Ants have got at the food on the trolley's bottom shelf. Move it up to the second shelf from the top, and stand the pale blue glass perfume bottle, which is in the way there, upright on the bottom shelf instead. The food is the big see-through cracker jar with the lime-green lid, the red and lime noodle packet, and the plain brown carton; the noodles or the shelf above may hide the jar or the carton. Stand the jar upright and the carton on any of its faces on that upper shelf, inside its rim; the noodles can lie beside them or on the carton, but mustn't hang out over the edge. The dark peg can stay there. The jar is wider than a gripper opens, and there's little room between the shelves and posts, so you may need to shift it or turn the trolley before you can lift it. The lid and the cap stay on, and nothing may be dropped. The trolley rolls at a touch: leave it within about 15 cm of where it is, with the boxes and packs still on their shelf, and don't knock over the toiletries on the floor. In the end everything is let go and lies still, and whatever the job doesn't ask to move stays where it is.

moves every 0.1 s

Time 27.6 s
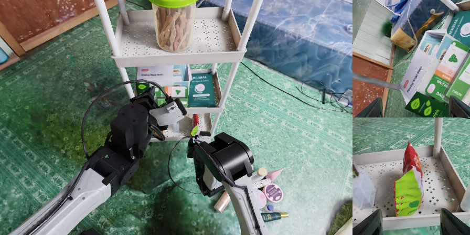C558 R518691343496531595600509501054 L483608335522523595550581469062

R497504497498497500500 L497543498494491491500
R498505497497498500500 L498548498494491491500
R498505497498498500500 L497558497492491490500
R498505497498498500500 L497550498492492493500
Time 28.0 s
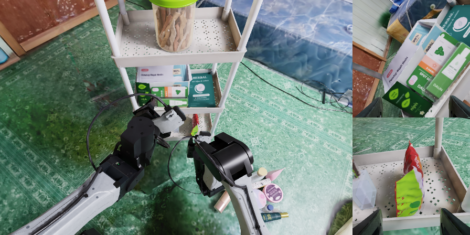C558 R518691343496531595600509501054 L483620334518524595560574470062

R498505497498498499500 L496548497493491491500
R498505497498498499500 L496546496495490489500
R498505497498498499500 L495553494493490489500
R498505496497498499500 L494558493492489489500
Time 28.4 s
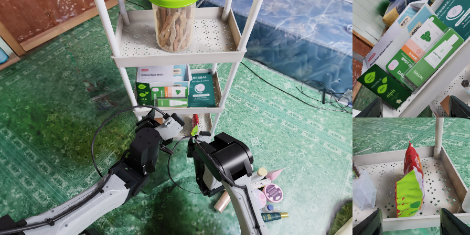C558 R518691343496531595600509501054 L482630333514525596570566472062

R498505496497498499500 L493556492493488487500
R498504496498498499500 L492555492494488487500
R498503497 L491555491494488488500
R498504497498498500500 L490555491494488488500
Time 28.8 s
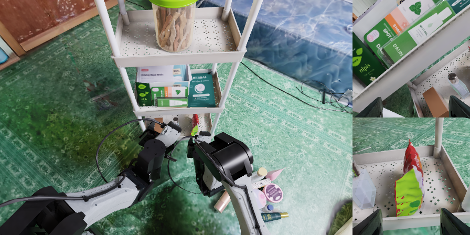C558 R518691343496532595600509501054 L481647332508527596583552479062

R498504497498498500500 L490553490494488488500
R498504497498498500500 L489553490494488488500
R498503497 L489553489494488487500
R499503497 L489552489494488488500
